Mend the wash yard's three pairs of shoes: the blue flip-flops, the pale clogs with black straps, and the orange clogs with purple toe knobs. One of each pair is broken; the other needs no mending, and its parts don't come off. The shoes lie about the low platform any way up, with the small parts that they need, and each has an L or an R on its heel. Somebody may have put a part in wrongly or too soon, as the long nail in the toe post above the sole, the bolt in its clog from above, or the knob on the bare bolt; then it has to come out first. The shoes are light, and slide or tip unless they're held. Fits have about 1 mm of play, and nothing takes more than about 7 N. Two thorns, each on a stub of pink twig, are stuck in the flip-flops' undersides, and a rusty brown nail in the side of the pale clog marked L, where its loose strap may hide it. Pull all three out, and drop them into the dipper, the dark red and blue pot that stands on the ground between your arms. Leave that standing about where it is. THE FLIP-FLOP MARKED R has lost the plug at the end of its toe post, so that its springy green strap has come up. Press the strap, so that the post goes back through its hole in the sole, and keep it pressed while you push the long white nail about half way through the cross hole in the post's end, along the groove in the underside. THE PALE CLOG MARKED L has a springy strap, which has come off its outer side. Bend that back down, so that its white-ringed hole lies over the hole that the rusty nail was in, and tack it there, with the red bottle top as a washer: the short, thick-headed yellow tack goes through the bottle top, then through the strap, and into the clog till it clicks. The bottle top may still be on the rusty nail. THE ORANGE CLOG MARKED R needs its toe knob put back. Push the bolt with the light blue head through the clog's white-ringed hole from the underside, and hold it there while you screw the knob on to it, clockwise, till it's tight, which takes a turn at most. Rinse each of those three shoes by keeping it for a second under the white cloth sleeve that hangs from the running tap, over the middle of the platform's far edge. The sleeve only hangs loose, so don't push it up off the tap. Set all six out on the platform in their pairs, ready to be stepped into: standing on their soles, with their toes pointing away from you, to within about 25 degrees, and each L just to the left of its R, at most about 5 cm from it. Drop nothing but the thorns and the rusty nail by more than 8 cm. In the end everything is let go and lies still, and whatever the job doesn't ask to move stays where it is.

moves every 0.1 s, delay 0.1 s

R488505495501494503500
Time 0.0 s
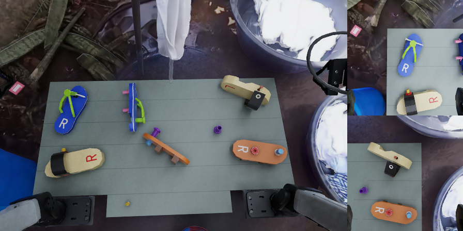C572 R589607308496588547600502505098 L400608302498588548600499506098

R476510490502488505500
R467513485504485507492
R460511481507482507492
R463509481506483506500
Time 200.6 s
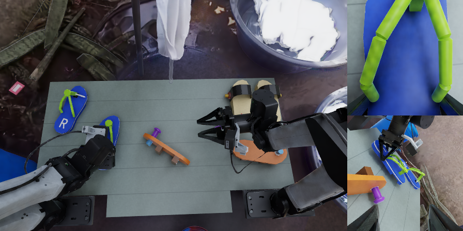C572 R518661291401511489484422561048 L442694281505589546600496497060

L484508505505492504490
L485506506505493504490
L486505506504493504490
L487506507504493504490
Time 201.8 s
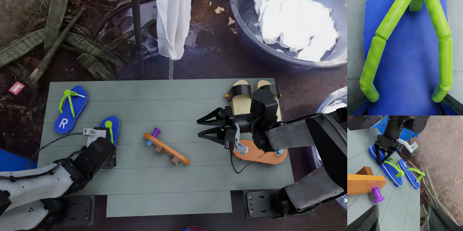C572 R518661291401511489484422561048 L440699281502588548600498500060

L491500502502496502490
L495499502501497501490
L498499502
L500499502
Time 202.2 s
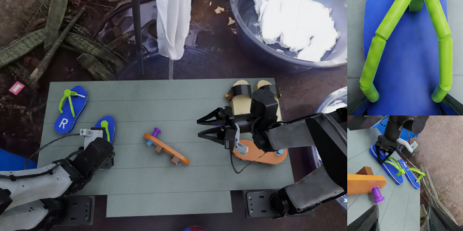C572 R518661291401511489484422561048 L438699282498587549600500504060

L501499501
L502499501
L502499501
L502499501
L502499501
L502499501
L502499501
L502499501
L502499501
L502499501
L502499501
L501499502
L501499502
L502499501
R497506503495505497500 L502499501501500500530
R494511507489510494500 L501499502501500500530
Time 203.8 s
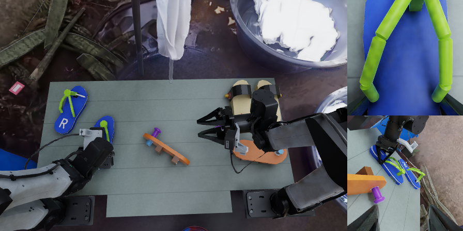C572 R518661291401511490485422560048 L437699282498587549600500504065

R492513509484515492500 L501499502501500500523
R491514509481517492500
R490513507480519492506 L504496500501500498500
R490511506481520493506 L507491501502501497500
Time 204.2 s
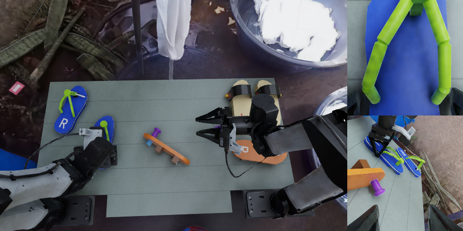C572 R516664293402518503489431571051 L437699282497587550600501505088

R491510505481521494506 L512480503504500495500
R492509505481522494500 L517470504506499494500
R493510504480522494505 L514464496505498494500
R494509503481523494500 L508462487503498495500
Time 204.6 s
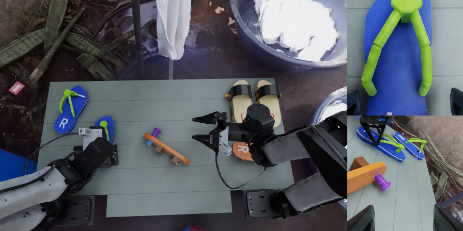C572 R514667292405526517499444583058 L440691281499586551600499504088

R496509501481523494500 L499472482501499498500
R498509499481523494500 L495482482500499500500
R499508497482524495506 L494493487499499501500
R500507496483524496506 L497497494499499500500
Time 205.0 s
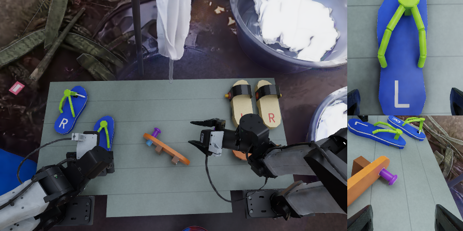C572 R512670290412538528512460591062 L438685274498587550600500504088

R502507493483524496506 L500498498
R503507492483525496500
R503503490483525497500 L502498500
R502501490484525499500 L502498500
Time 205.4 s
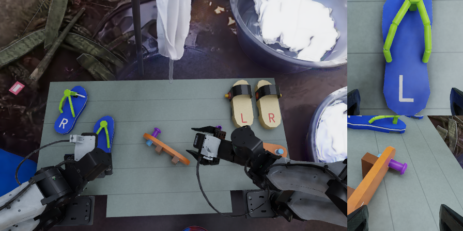C572 R513674283421551535526475593068 L437685274497587549600501505088

R498493490485525501500 L502498500
R495490489485525503500 L502499500
R493488486486524504500
R490485485487523505500
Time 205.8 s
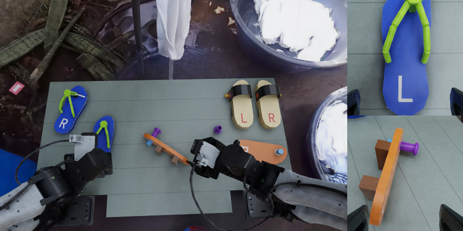C572 R514676275432562539542489590068 L438684274497587550600500505088

R491486493491518505500
R491490496494514504500
R491496496495509502500
R491500492496505500500
